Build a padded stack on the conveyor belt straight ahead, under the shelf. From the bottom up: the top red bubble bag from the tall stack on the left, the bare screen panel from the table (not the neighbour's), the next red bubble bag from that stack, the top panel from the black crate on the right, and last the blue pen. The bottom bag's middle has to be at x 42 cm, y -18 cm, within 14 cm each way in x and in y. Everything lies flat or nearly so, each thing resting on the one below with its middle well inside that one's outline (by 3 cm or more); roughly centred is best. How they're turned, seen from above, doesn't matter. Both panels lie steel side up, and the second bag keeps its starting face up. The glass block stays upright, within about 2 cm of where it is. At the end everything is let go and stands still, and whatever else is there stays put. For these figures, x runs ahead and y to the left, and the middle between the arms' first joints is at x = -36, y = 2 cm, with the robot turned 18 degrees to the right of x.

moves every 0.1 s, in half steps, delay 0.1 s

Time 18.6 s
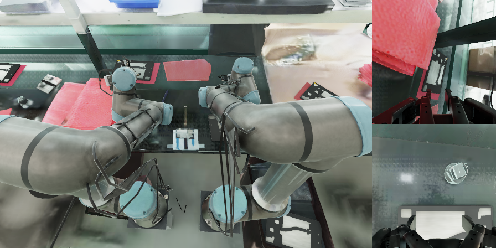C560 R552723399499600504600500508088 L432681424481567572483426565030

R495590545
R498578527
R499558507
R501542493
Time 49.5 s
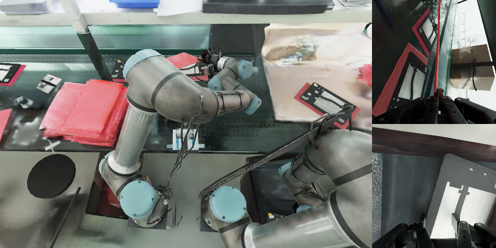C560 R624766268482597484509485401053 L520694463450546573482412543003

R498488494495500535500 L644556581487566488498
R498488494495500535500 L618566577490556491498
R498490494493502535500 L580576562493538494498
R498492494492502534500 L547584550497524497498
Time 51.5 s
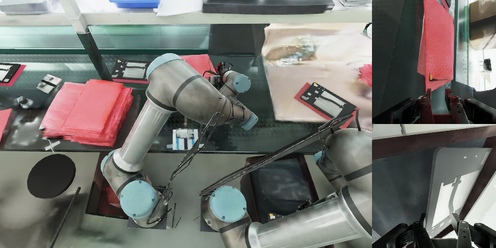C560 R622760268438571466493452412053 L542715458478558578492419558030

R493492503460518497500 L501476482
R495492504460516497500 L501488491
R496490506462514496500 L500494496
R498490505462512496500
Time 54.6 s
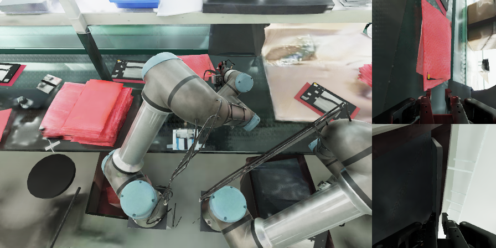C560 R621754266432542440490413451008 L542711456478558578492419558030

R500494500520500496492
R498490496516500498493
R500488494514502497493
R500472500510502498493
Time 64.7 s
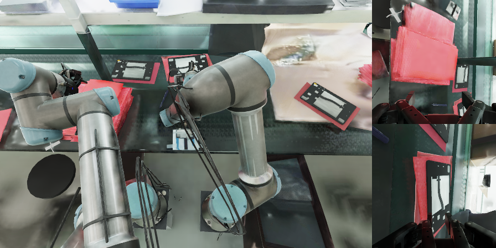C560 R506710455503559581495419559029 L405651368500587550500450587088

R434504445496564554500
R421506435496578564500
R412506424495588571500
R406506420495594578500
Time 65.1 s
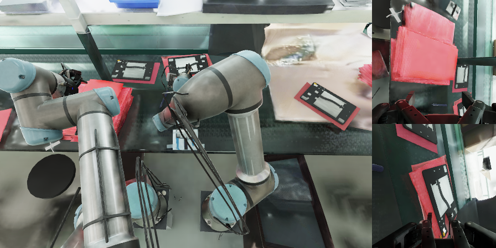C560 R499711450510562578526423558029 L405651368500587550500450587088

R403506417496596580500
R402506415496598580500
R399506412497600581500
R397506413496602584500
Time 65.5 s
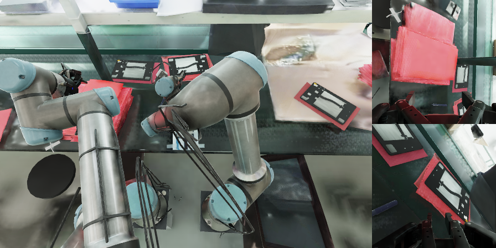C560 R487712439519569570572442538029 L405651368500587550500450587088

R394506412496602584500
R394506410494604585500
R400506414494598580504
R406506420494590574500
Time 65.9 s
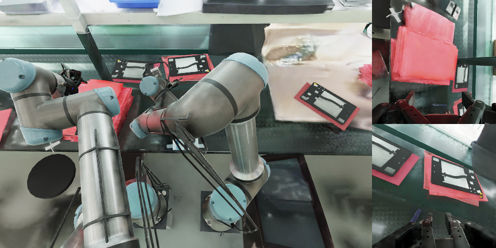C560 R475714429521577560596471504029 L405651368500587550500450587088

R423504434497574560505
R437502448496560549505
R457500464498540533500
R471498477499524520500
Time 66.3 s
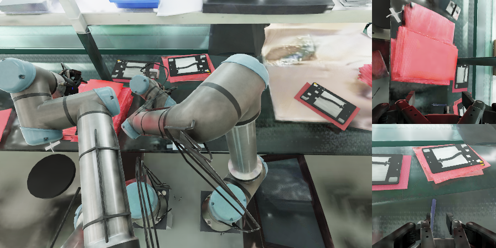C560 R466714421518583553597495475033 L405651368500587550500450587088

R484498487500512511500
R491498493500506506500
R495498498
R495498498
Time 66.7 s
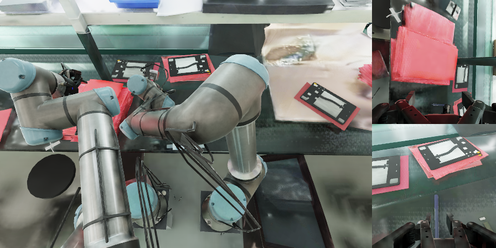C560 R465714420517584552595500470034 L405651368500587550500450587088

R496498500
hold
hold
hold
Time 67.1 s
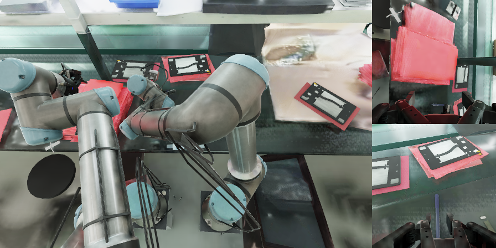C560 R464714420516584552595500469034 L405651368500587550500450587088

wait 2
R504526509
R509552518
R513580527
R517602532
R517600530499500498493
R515590526499500498493
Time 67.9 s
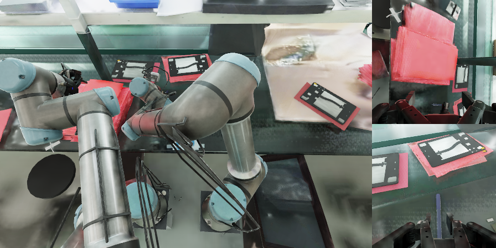C560 R465723423516584552595501470034 L405651368500587550500450587088

R511564517499500498466
R509542511499500498466
R507524506499500498470
R505512502500500500473
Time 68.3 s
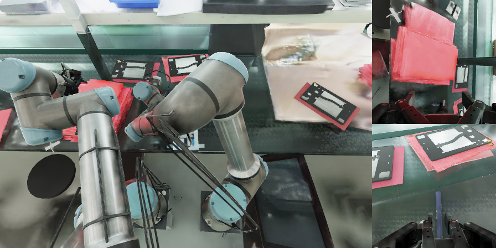C560 R466730425516584552595500470022 L405651368500587550500450587088

R511484511500500500483
R515458520500500500490
R520434528500500500490
R521414535500500500490
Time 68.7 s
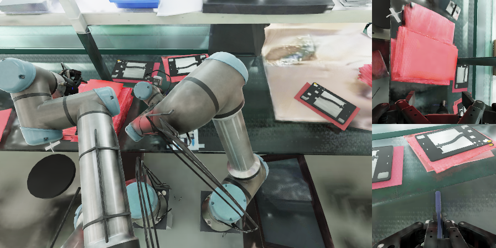C560 R467728427516584552595500470011 L405651368500587550500450587088

R518430527
R513450521
R509470511
R505484507
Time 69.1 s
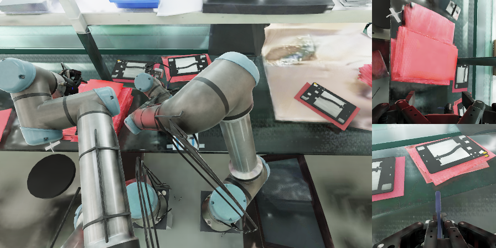C560 R469720430516584552595500470011 L405651368500587550500450587088

R503492503
R503496501
hold
hold
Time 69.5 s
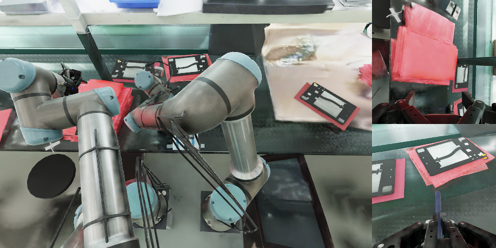C560 R469719430516584552595500470011 L405651368500587550500450587088

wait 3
R514500523
R526498548
R548494586
R565494616
R576492637
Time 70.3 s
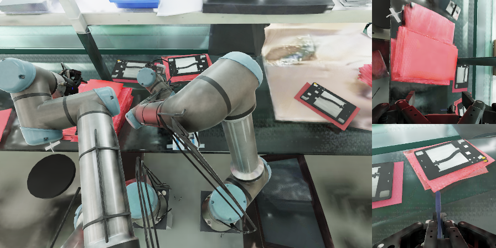C560 R473718437516584552595500470010 L405651368500587550500450587088

R584490651
R589490658
R592490661
R592492661
